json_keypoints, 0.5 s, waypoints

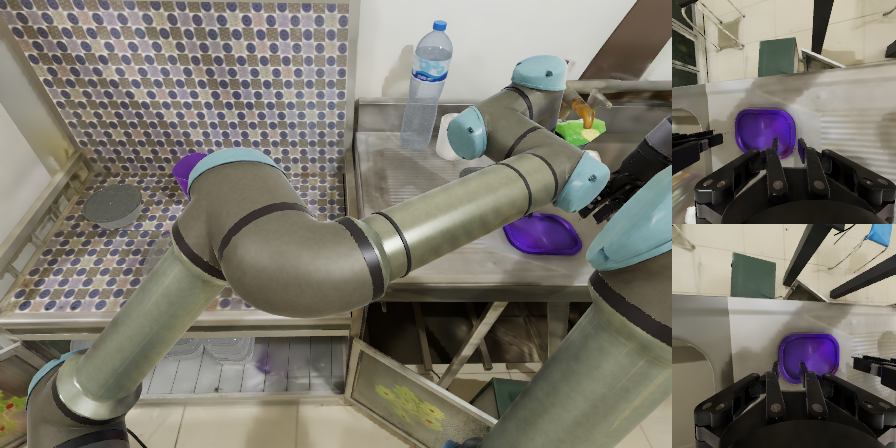R 627 -481 226, -5 26 -96, -13 96 27, 36. L 606 -322 227, 2 -26 -96, -12 96 -26, 35. Camera 3 -8 773, 67 9 -73, 15 -99 2
{"right": {"points": [632.8, -512.2, 341.5, 630.6, -507.4, 218.5, 623.4, -454.3, 233.2]}, "left": {"points": [602.7, -290.8, 343.1, 602.2, -296.1, 220.2, 608.8, -348.7, 234.7]}}

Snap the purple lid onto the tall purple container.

{"right": {"points": [632.8, -508.1, 298.4, 631.7, -503.6, 175.4, 624.4, -450.9, 189.7]}, "left": {"points": [606.4, -296.6, 299.4, 606.7, -301.7, 176.4, 614.1, -354.7, 191.0]}}
